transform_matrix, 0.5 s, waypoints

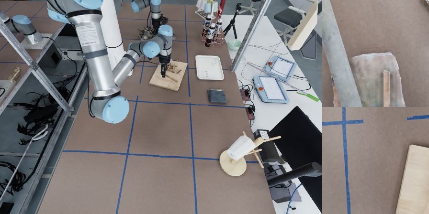R 394 -306 204, 0 0 -100, 10 99 0, 38. L 307 250 136, 0 0 -100, -41 -91 0, 21. Camera 409 -1132 990, -2 57 -82, 100 5 0
right matrix: -0.995 0.100 -0.004 0.394 0.100 0.995 0.001 -0.306 0.004 0.000 -1.000 0.204; gripper: 0.038
left matrix: 0.913 -0.407 0.002 0.307 -0.407 -0.913 0.004 0.250 0.000 -0.004 -1.000 0.136; gripper: 0.021

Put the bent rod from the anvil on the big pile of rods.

right matrix: -0.995 0.099 -0.003 0.394 0.099 0.995 0.000 -0.306 0.003 0.000 -1.000 0.204
left matrix: 0.910 -0.414 0.002 0.311 -0.414 -0.910 0.003 0.249 0.000 -0.004 -1.000 0.106; gripper: 0.000
